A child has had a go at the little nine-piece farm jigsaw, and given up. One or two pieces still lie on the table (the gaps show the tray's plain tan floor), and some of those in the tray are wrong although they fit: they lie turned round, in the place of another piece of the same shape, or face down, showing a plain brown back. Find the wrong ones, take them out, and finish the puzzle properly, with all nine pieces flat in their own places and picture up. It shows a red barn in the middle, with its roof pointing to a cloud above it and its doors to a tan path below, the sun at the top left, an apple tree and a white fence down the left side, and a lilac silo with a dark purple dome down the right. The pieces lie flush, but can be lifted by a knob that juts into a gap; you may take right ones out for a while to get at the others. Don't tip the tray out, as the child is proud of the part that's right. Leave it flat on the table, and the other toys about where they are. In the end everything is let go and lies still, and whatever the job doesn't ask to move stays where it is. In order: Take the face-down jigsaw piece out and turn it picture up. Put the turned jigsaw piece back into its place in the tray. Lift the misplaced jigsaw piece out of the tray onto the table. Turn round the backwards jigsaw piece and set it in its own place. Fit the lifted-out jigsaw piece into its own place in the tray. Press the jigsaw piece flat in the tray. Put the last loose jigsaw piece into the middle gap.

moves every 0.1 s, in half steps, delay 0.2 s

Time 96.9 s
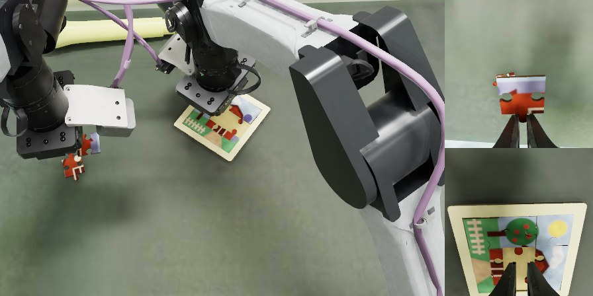C566 R495672345498600504561498579008 L446652320500600498514498401005

R659416463500538500500 L629536599514564497500
R649426444498536500500 L642544587514566497500
R643436428498536500500 L651550580514568497500
R632446415496536500500 L652556562514564497500
R625454406496536500500 L646560547512562495500
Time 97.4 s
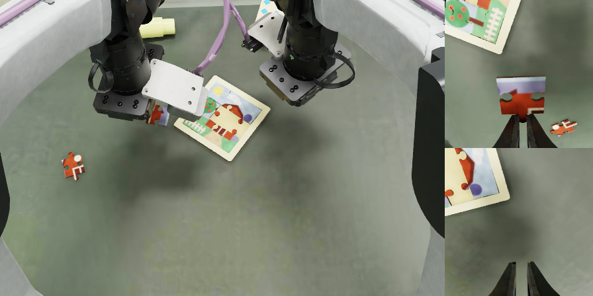C566 R525660340500600502579498561008 L470660337501600501475501403005

R606462402496532500500 L610556528508548497500
R590470404496530502500 L581550519504536498500
R562480423498522502500 L545538511502522500500
R540486441498516502500 L527530505500512500500
R518492464500506502500 L514522502498508500500
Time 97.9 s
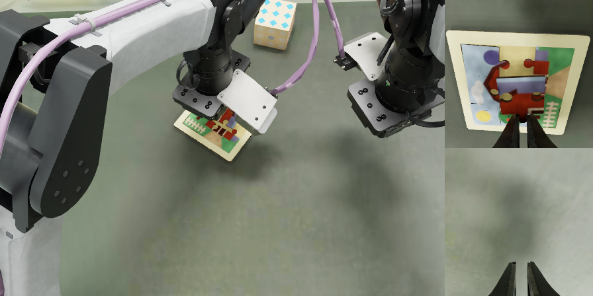C566 R547653324501600500591499542008 L492671343502600503447504416005

R508494479 L512520499498506502500
R502494486 L514518499498506502500
R501492490 L514514497498506500500
R501492490 L514510499
R501492490 L512508501
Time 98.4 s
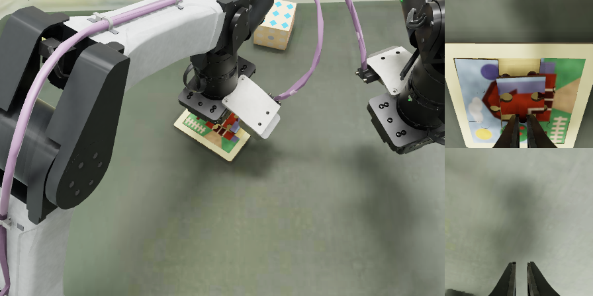C566 R552652318501600498593500536008 L494675343501600501444502417005

R501492492 L512506501
R500496496 L512506501
L512506501
L510506499
L506504499
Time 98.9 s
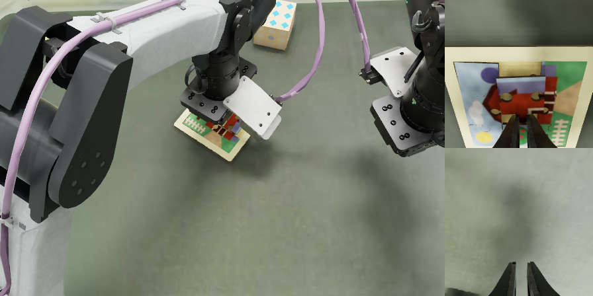C566 R553651317501600500594499535008 L494676343501600501443501418005

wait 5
L500502498
L500504498
L500506496498498502500
L500506496
L499508494
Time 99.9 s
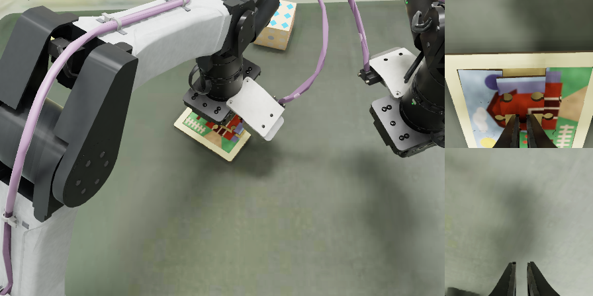C566 R552651317500600500593500536008 L495676343501600501442502419005

L499506494
L500502496
L498502496
L498502496
L498502496
L498502496
L498502498
L498502498
L498502498
L496502498
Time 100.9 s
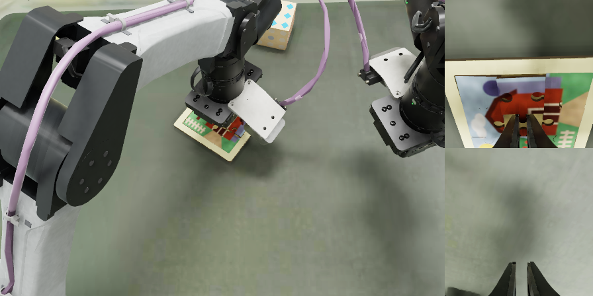C566 R552651317500600500593500536008 L496677342501600501441501419005

L496502498
L496502498
L496502498
L498502498
L496502500
L496500500
L494500501
L494500503
L494498503
L494498503
L496498500
L496500500
L496498500
L496498500
L496498500
hold
L500498498
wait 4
L500500500500500500514
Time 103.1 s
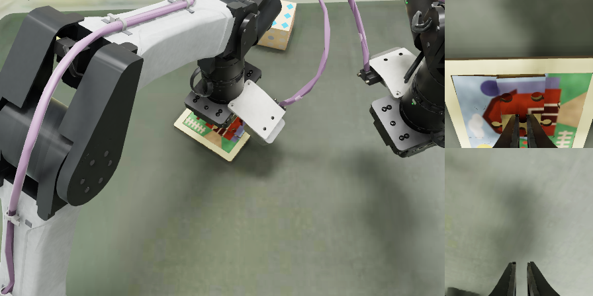C566 R552651317500600500593500536008 L495677342500600500442500418005

L500500500500500500509
hold
hold
hold
hold
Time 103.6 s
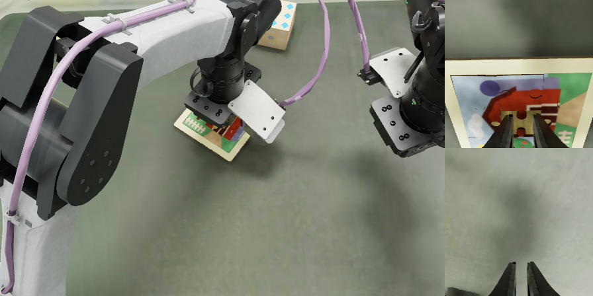C566 R552651317500600500593500536008 L495677342500600500442500418015

L502482504504500498500
L505464510508500495500
L507450511511500493500
L510436515515500490500
L494436519515482488500
L476446519513464489500
L435462513509426489523
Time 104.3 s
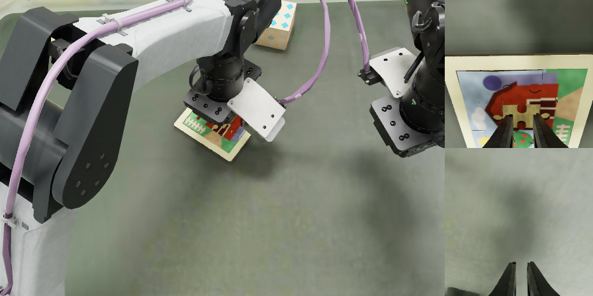C566 R552651317500600500593500536008 L496675342501600502442502418015

L405472512505396487523
L388474510506370485512
L389470512510356483500
L394472501512348483500
L395474497512346481500
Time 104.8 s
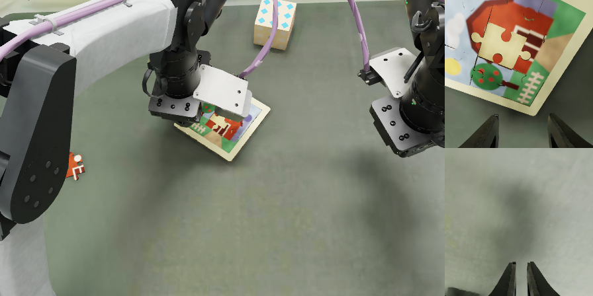C566 R552651317500600499593500536008 L479671341501600503489503401037

L400480491512344481500
L402484486512342481500
L409488478514342480500
L413492473514342480500
L425496472514352482500
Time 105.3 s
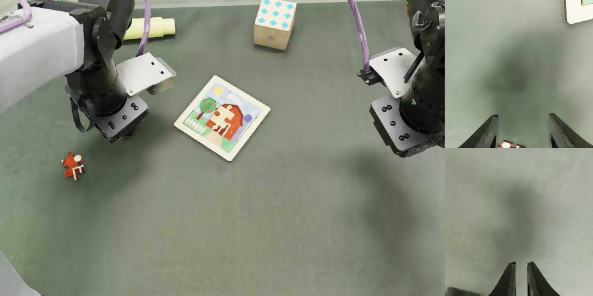C566 R552651317500600499593500536008 L455670334501600505574503433037

L433502473514360482500
L454508481511390487500
L468514487507414489500
L486514501505446493500
L492516505504466496500
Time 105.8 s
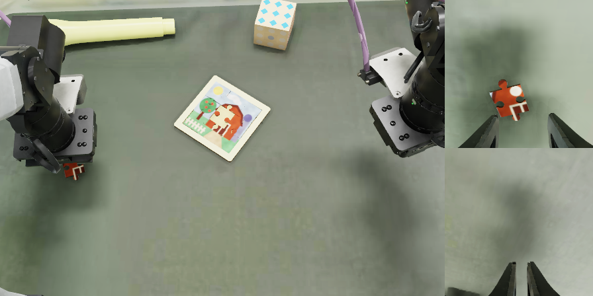C566 R552651317500600499593500536008 L440673323500600506600500509037

L495514507502480496500
L494518505500486496500
L494516505500488498500
L497512506502490498500
L497506508504492498500
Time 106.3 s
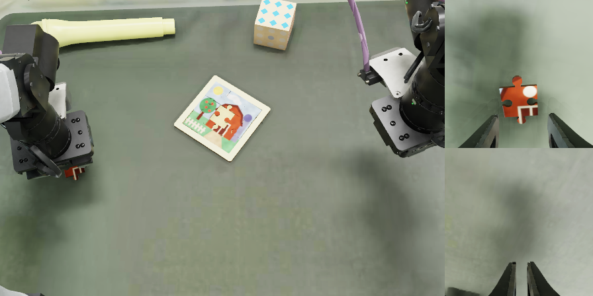C566 R552651317500600499593500536008 L439676322500600503597499526037

L497504508504494498500
L497502508504494498500
L499502508504494498500
L499502510506494497500
L499502508506494499500
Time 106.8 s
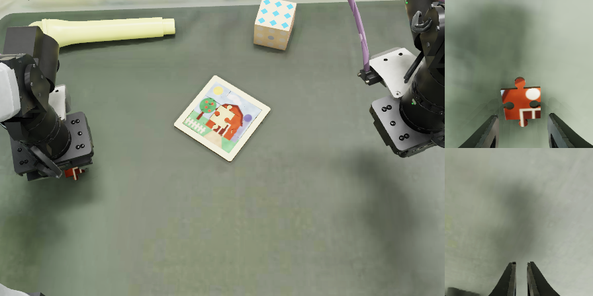C566 R552651317500600499593500536008 L438677322500600502596499527037

L499502506
hold
hold
hold
hold
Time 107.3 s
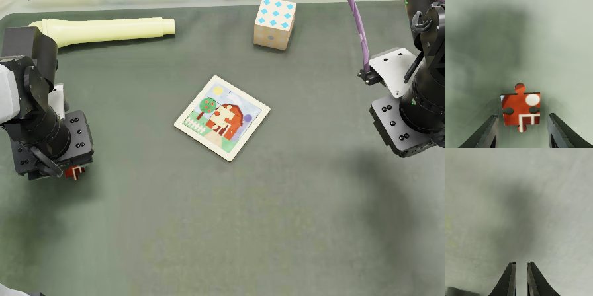C566 R552651317500600499593500536008 L438677323500600505595498530037

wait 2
L500504496498500500500
L499508494496500500500
L499512492494500499500
L499516490492498499500
L501514492494500499500
L501510494
L502506496
